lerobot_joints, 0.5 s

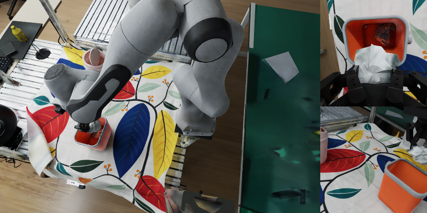R joints 54 -5 -34 -140 10 134 -29, 427 192 221, -9 16 -98, -4 -99 -15, 49. Camera 69 386 998, 10 -41 -91, -97 -23 0
{"j1.pos": 54.5, "j2.pos": -5.0, "j3.pos": -33.8, "j4.pos": -140.0, "j5.pos": 10.2, "j6.pos": 133.9, "j7.pos": -29.4, "grip.pos": 58}

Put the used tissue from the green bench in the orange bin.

{"j1.pos": 54.4, "j2.pos": -0.8, "j3.pos": -34.8, "j4.pos": -136.0, "j5.pos": 13.5, "j6.pos": 133.5, "j7.pos": -34.2, "grip.pos": 11}
